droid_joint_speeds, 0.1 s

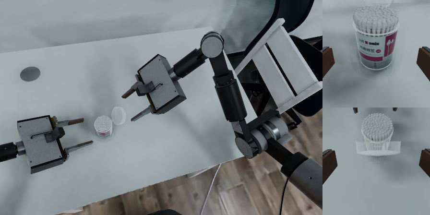R joints 152 -99 -103 -64 55 106 -56, 509 -7 133, -8 70 -71, 99 11 0, 74. L joints -102 -91 107 -114 -60 80 47, 489 144 62, 16 -93 -34, -98 -17 0, 73. Camera 226 87 761, 37 -26 -89, -29 -94 16

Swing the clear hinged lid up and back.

[0.00, 0.01, 0.00, -0.01, 0.01, 0.01, 0.00, 0.00, -0.01, 0.01, 0.00, 0.00, -0.01, 0.00, 0.00, 0.00]
